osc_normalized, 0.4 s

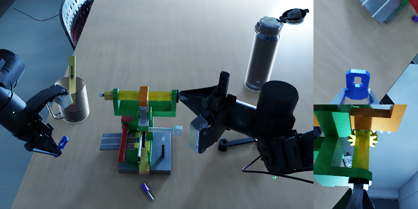R 469 -78 167, 48 88 -1, 2 0 100, 10. L 381 190 91, 7 -47 -88, -71 -64 28, 24. Camera -58 -41 600, 75 3 -65, 5 -100 0

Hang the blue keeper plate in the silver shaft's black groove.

[0.000, 0.000, 0.000, 0.000, 0.000, 0.000, 1.00, 0.124, -0.053, 0.095, -0.311, -0.221, -0.211, 1.00]
